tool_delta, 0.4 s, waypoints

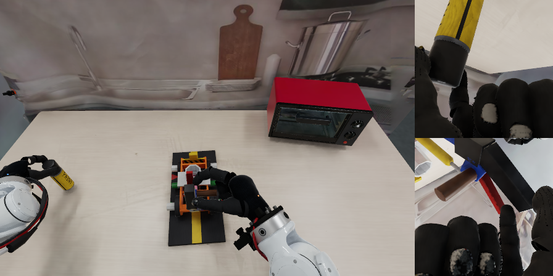R -30 427 242, -100 -1 -5, 5 2 -100, 28, tips -7 -135 193, 0 -175 189, -4 -127 90, 6 -125 86, 10 -127 69. L -504 566 407, 37 71 61, -87 2 50, 34, tips -29 135 191, -24 176 184, -11 134 94, -1 132 79, 10 126 67. Camera 699, -1 73 68, 100 2 0

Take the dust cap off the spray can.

R500500500500500500503t501500500i501501500m500500500l500500500 L497501499500500500466t500500500m500500500
